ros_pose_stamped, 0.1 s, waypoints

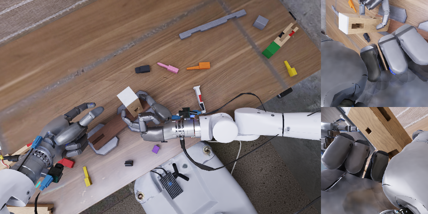R 558 -4 132, 99 17 4, 17 -99 -4, 61, tips -28 -128 240, -27 -197 240, -4 -138 138, 19 -142 130, 32 -145 124. L 552 85 248, -15 -94 -30, 46 20 -86, 94, tips -62 117 230, -64 226 227, -18 138 131, 4 142 127, 22 145 123. Camera 386 2 768, 18 -11 -98, -54 -84 0
right_pose: {position: {x: 0.5580, y: -0.0041, z: 0.1321}, orientation: {x: -0.693, y: -0.046, z: -0.716, w: 0.073}}
right_gripper: {position: 0.0613}
right_thumb: {thumb_x: -0.0280, thumb_y: -0.1281, thumb_z: 0.2401}
right_index: {index_x: -0.0267, index_y: -0.1969, index_z: 0.2397}
right_middle: {middle_x: -0.0040, middle_y: -0.1381, middle_z: 0.1384}
right_ring: {ring_x: 0.0186, ring_y: -0.1419, ring_z: 0.1300}
right_little: {little_x: 0.0325, little_y: -0.1451, little_z: 0.1239}
left_pose: {position: {x: 0.5523, y: 0.0853, z: 0.2482}, orientation: {x: 0.236, y: 0.770, z: -0.587, w: 0.083}}
left_gripper: {position: 0.0940}
left_thumb: {thumb_x: -0.0623, thumb_y: 0.1171, thumb_z: 0.2303}
left_index: {index_x: -0.0641, index_y: 0.2258, index_z: 0.2269}
left_middle: {middle_x: -0.0184, middle_y: 0.1383, middle_z: 0.1306}
left_ring: {ring_x: 0.0043, ring_y: 0.1419, ring_z: 0.1270}
left_little: {little_x: 0.0224, little_y: 0.1446, little_z: 0.1232}

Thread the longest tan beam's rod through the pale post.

right_pose: {position: {x: 0.5367, y: -0.0075, z: 0.1324}, orientation: {x: -0.691, y: -0.045, z: -0.718, w: 0.075}}
right_gripper: {position: 0.0640}
right_thumb: {thumb_x: -0.0279, thumb_y: -0.1283, thumb_z: 0.2401}
right_index: {index_x: -0.0266, index_y: -0.1967, index_z: 0.2397}
left_pose: {position: {x: 0.5519, y: 0.0855, z: 0.2481}, orientation: {x: 0.237, y: 0.769, z: -0.588, w: 0.084}}
left_little: {little_x: 0.0223, little_y: 0.1447, little_z: 0.1231}
